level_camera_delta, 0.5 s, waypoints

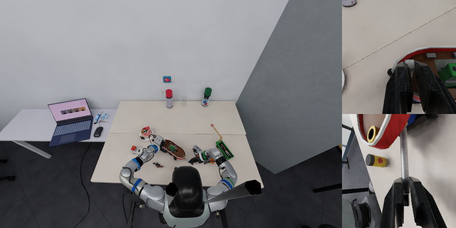R 110 959 327, -80 59 -9, 43 69 58, 9. L -78 892 454, 50 50 70, 81 1 -59, 11. Camera 1008, -2 78 63, 100 3 0

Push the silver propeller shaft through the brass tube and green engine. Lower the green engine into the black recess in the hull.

R496498504503500499491 L500500500500500500489
